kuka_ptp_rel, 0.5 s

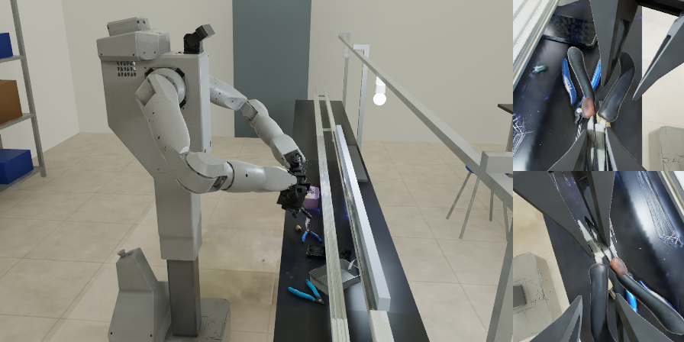R joints -49 -57 81 104 -43 -32 21, 511 -114 102, 21 55 -81, 94 -35 0, 29. L joints 54 39 -89 -92 44 16 24, 529 -56 98, 10 -77 -62, -99 -13 0, 16. Torso joints -153. Base. Head 0 57. Camera 489 -1791 880, -8 94 -34, 100 8 0

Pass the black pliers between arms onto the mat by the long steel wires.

R: PTP_REL {A1 -0.07, A2 -0.79, A3 0.00, A4 1.11, A5 0.11, A6 0.67, A7 0.82}
R: GRIP(29.8)
L: PTP_REL {A1 0.03, A2 0.52, A3 0.04, A4 0.40, A5 -0.26, A6 -1.96, A7 2.47}
L: GRIP(0.0)
